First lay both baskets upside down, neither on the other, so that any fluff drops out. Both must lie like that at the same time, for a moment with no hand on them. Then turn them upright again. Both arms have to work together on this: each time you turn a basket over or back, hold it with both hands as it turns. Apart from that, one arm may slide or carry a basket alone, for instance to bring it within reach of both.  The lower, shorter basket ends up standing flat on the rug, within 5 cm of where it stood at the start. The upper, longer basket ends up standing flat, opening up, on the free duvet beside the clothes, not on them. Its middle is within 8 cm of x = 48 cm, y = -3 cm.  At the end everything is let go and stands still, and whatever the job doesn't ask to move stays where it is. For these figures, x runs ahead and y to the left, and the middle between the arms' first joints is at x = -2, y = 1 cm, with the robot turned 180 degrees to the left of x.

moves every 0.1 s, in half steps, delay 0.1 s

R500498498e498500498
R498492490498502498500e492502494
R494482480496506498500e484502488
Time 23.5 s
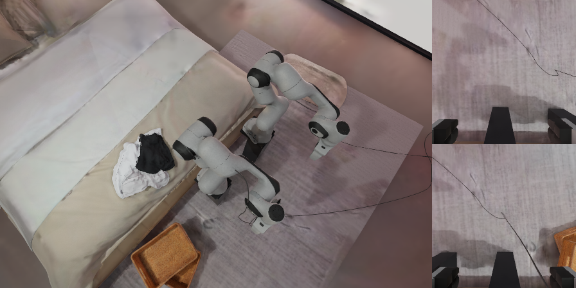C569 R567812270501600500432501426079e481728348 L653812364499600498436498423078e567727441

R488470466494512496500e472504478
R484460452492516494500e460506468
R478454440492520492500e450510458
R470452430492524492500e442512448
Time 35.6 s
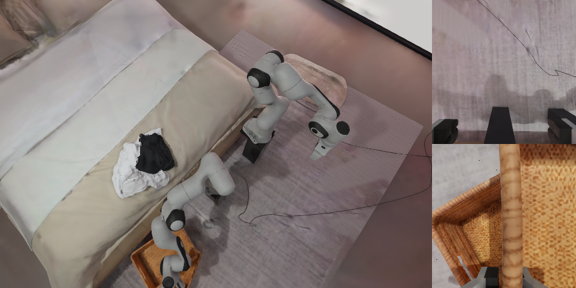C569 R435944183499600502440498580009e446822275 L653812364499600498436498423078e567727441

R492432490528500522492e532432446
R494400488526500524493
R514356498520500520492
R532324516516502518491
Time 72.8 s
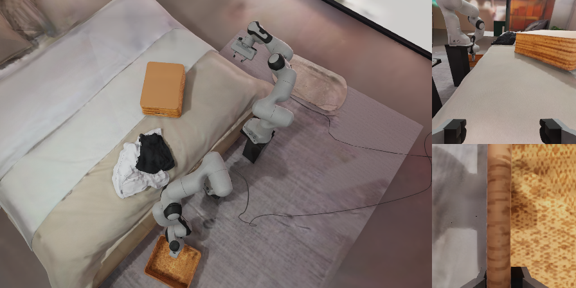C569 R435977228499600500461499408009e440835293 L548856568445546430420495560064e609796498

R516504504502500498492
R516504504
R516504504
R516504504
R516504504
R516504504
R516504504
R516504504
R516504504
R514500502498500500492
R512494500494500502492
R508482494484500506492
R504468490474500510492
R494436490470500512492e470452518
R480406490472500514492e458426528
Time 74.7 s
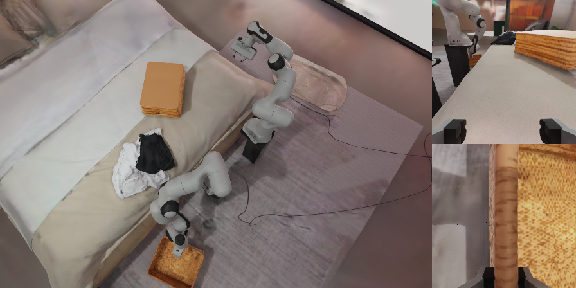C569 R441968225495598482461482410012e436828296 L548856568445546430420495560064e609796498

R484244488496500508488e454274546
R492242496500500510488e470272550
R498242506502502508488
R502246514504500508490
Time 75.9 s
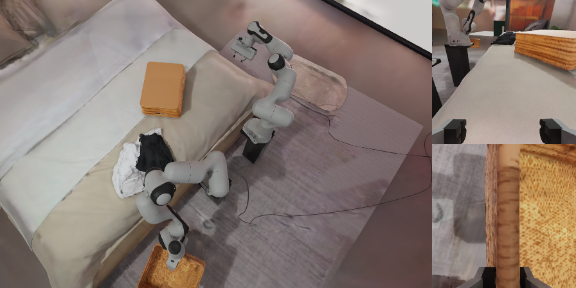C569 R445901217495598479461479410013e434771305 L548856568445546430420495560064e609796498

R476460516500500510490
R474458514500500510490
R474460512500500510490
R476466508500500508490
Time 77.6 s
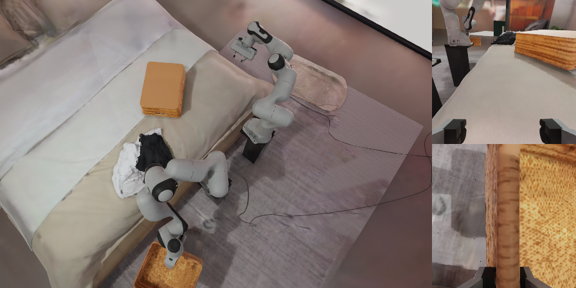C569 R441893220491598480461478411013e438763309 L548856568445546430420495560064e609796498

R424360582
R416334600
R414322612
R418322616500494504490
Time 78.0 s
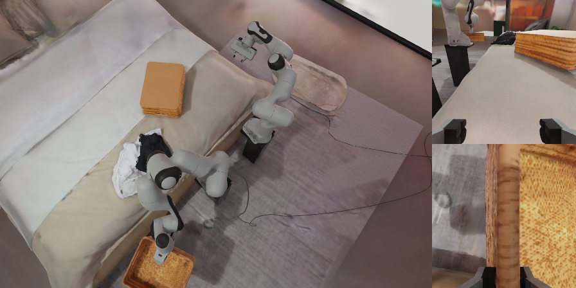C569 R429875228493598480459479411013e444751322 L548856568445546430420495560064e609796498

R422330616500494504490
R422346618502494506490
R422356614502494504490
R412364618
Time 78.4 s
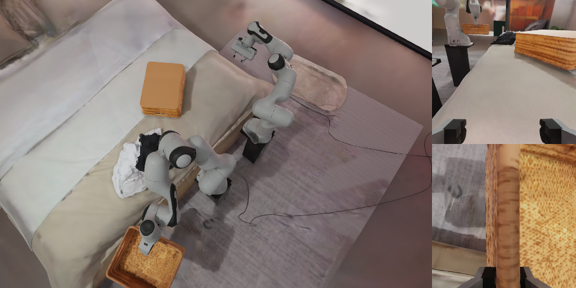C569 R416849244491598481460479411013e461737342 L548856568445546430420495560064e609796498

R400366620
R392376624490496498490
R384382626486496496490
R378388634484498496490
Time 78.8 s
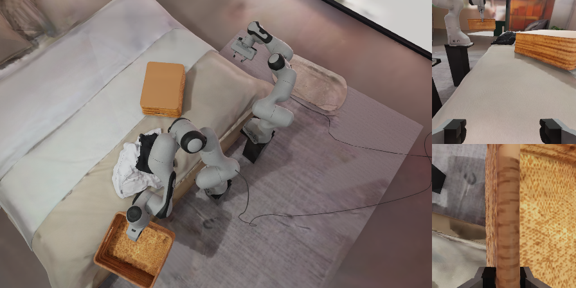C569 R402833264489599487460484410013e472736358 L548856568445546430420495560064e609796498

R376392642482498496490
R388398646482506498490e520570610
R400404648482514498490e526564596
R422414662484532500490
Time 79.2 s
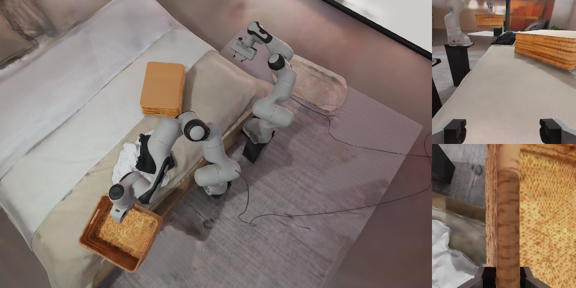C569 R385820287490599487457483411013e477741372 L548856568445546430420495560064e609796498

R438422674486548502490
R462432686488568504490
R480438692490582504490
R492442692490592504490e602508538
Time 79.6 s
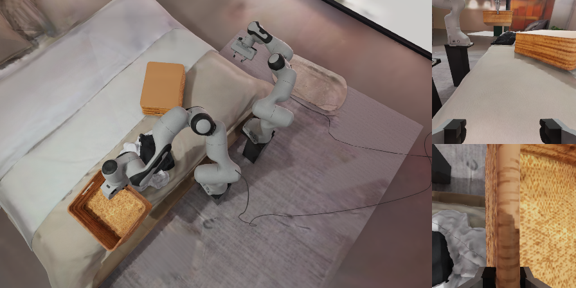C569 R377812314486598487435481426013e487744380 L548856568445546430420495560064e609796498

R498446692492596504490e596506528
R504448698494598506490
R504448706494600508490
R514450706496594508490
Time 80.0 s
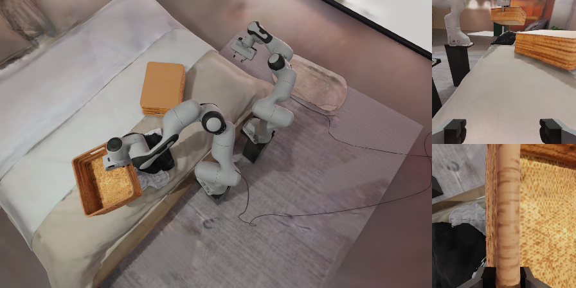C569 R378807343482598494408481466013e501743382 L548856568445546430420495560064e609796498

R522452704498588508490
R540458702502580506490e576510504
R554460702502574506490e576514506
R564464696502566506490
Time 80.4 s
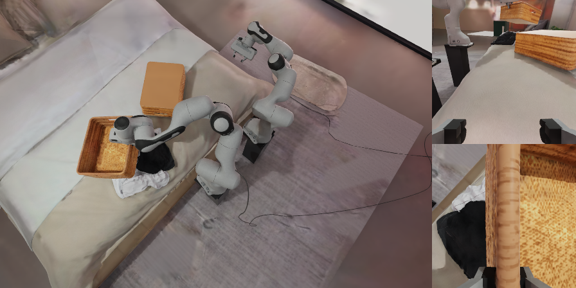C569 R383803373480598502402480509013e513743382 L548856568445546430420495560064e609796498

R572466692500560508490
R578468696500556508490
R582470700500556508490e566534516
R586474694498554508490e562538518
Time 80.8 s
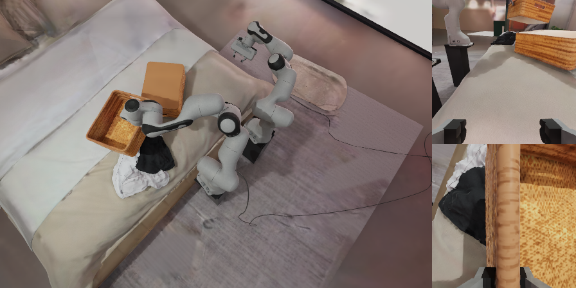C569 R395801401483598511410480539013e523743380 L548856568445546430420495560064e609796498

R590478686498552510490
R604482668498548510490
R616486654498544508490
R640488640500538508490e588542494
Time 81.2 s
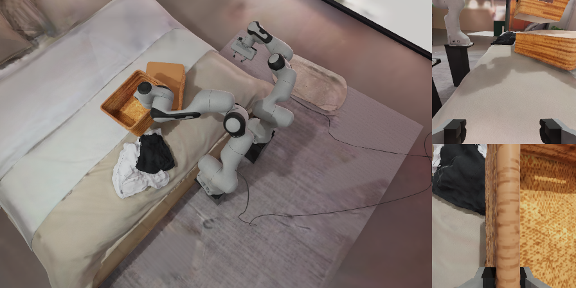C569 R411800427486598515423480561013e532746380 L548856568445546430420495560064e609796498

R660490630500536508490e600548488
R670492618500532508490
R674490608500530510490
R678490604502528510490
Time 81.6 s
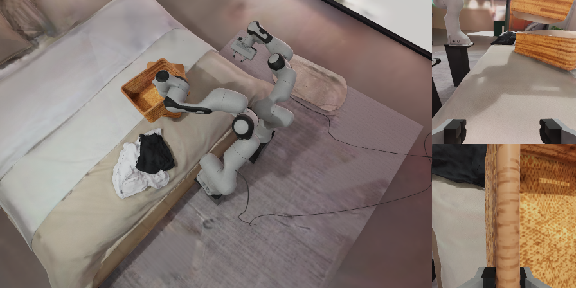C569 R435800446490598517437480575013e543749376 L548856568445546430420495560064e609796498

R682490602502526510490
R682490600502524508490e586558470
R680490602502522508490e576558476
R674492604504522508490
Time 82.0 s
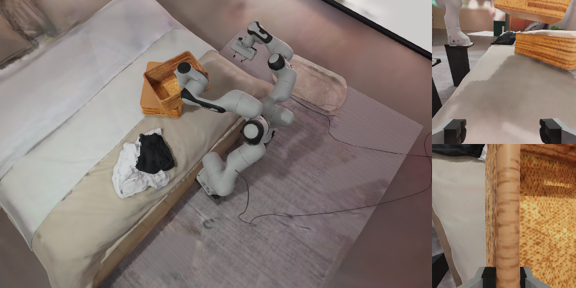C569 R463801460493598519450480584013e556754370 L548856568445546430420495560064e609796498

R672494606502522510490
R678500608502522508490
R684502612502522506490
R672512604502522506490
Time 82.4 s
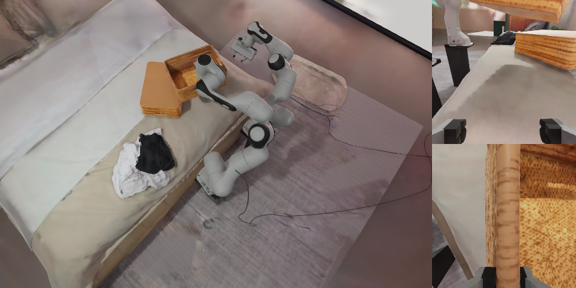C569 R489801473494598520463479591013e563759366 L548856568445546430420495560064e609796498

R658520596502520506490e526550514
R628548576502514504490e526556516
R604572560502510504490
R568602536502504506490
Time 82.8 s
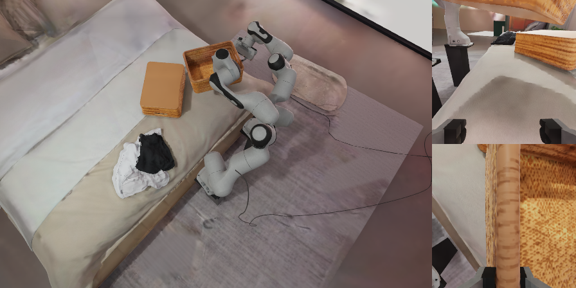C569 R513805485497598521475479594013e566763366 L548856568445546430420495560064e609796498

R540624520504500506490
R520636508506496508490
R508642496506496508490
R502646490506498508490
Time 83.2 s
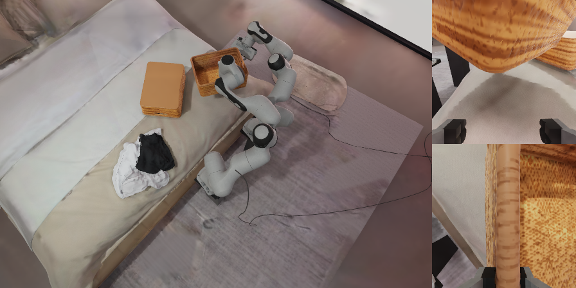C569 R520822487498598519476481595013e570770367 L548856568445546430420495560064e609796498

R500602492508498508490e524540492 Le496500500
R500556498508500508490e512512490 Le496500500
R502562498508500506490
R504540502508500504490e502496494 Le496500500
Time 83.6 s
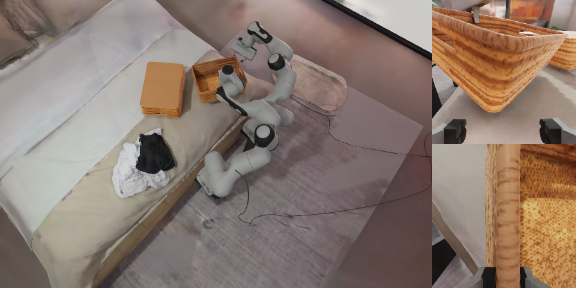C569 R520839485496598519476481595013e572776367 L548856568445546430420495560064e609796498

R504532500508500502490e496482494 Le496500500
R506548498506500502490
R506534500e492478498 Le498502500
R508524500e486466500 Le498502500
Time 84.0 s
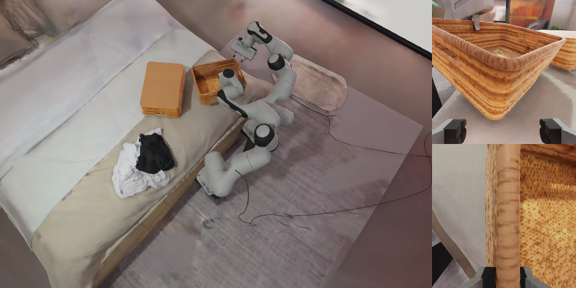C569 R520845484494598520476480595013e572776367 L547856568445546430420495560064e609795498

R506510504e480456500 Le498502500
R504530502
R502524502e478464508 Le498502500
R502542500
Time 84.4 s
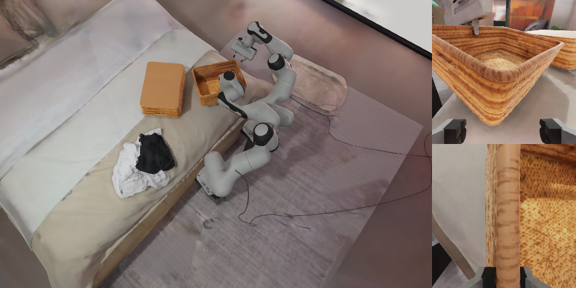C569 R521849484494598520476479595013e572774367 L547856568445546430420495560064e609795498

R502532502e480474510 Le498502500
R502518502e476466510 Le498502500
R504528502500500498490
R504522500e474468512 Le498502500
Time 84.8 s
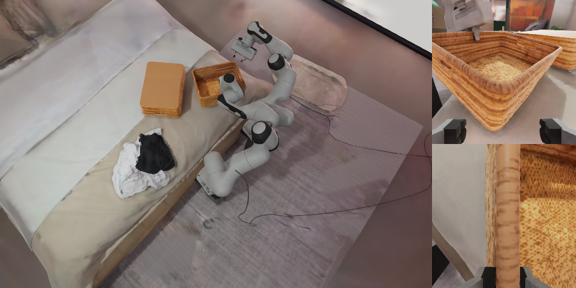C569 R520854483494598521477478595013e570772368 L547856568445546430420495560064e609795498

R504532500
R504524502e476472514 Le498502500
R506518502e472466512 Le498502500
R506524502
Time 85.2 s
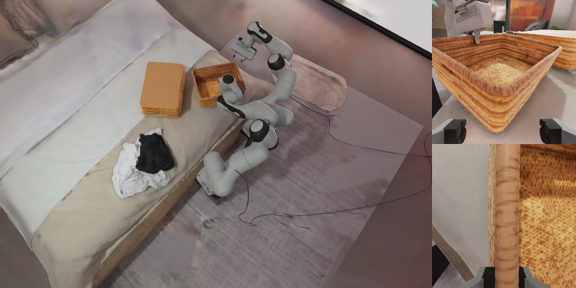C569 R520857483494598520477479595012e568770370 L547856568445546430420495560064e609795498

R508526502498498496490
R508522502e476480514 Le498502500
R508524504
R508518506e476480514 Le498502500
